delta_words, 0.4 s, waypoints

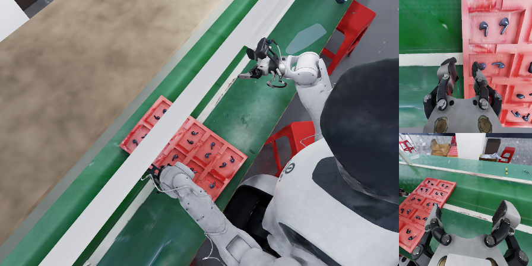R 168 766 609, -91 27 31, 32 0 95, 120. L -172 982 214, -41 87 29, 58 0 82, 33. Camera 1044, 0 93 37, 100 0 0

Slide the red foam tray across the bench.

L down 8 away 2 tipaway 0 close 1
